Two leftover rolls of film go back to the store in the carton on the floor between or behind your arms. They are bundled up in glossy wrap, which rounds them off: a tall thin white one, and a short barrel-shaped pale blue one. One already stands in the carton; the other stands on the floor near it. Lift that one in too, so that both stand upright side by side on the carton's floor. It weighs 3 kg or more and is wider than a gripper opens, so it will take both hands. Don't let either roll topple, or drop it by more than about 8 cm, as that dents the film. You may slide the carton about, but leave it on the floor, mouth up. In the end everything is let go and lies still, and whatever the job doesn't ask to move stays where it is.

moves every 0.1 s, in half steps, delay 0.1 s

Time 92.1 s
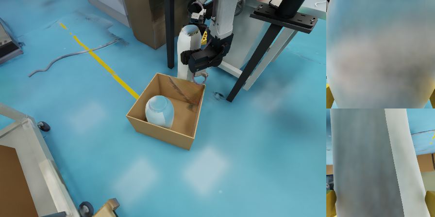C561 R526622396464549579408492463094 L529617415466516408406495534095

R528546510501484475500 L518580514522480491500
R525544510500486476500 L516584512526478490500
R519536509500486479500 L512588516530474489500
R517532509498488480500 L509590519533472489500
R515528508498490480500 L509590516536472489500
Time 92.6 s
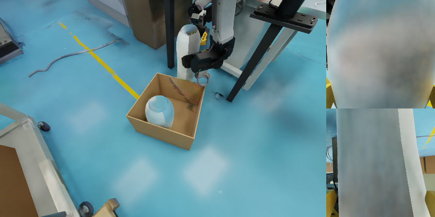C561 R527627397460549577411496456094 L528617415461506408408497539095

R517524504499492482500 L510590520539470486500
R516522499498494483500 L512590522540468485500
R514520498498494486500 L510590523540468485500
R513516491496496490500 L512590525542468486500
R516516488496496490500 L512590527542468486500
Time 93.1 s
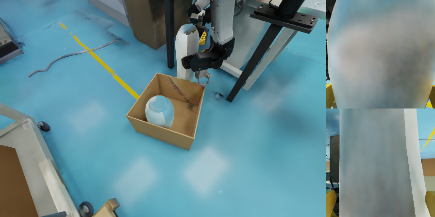C561 R527628398459550576412500453094 L528617416459504409409498541095

R512514486496496493500 L512588525543468485500
R505510485493498498500 L513588520544468486500
R501508486494498500500 L516588518547468486500
R499506484494498500500 L515588516546468488500
R498506483493498501500 L515588516546468488500
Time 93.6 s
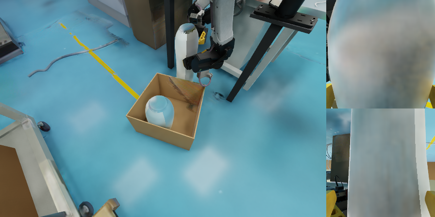C561 R529629399462551577412505453094 L527617417459502409409499541095

R496506484493498501500 L516588515546468488500
R496506484493496501500 L515588516547468489500
R496502487 L515588516547468489500
R498502491 L516588515546468488500
R497500497 L516588515546468488500
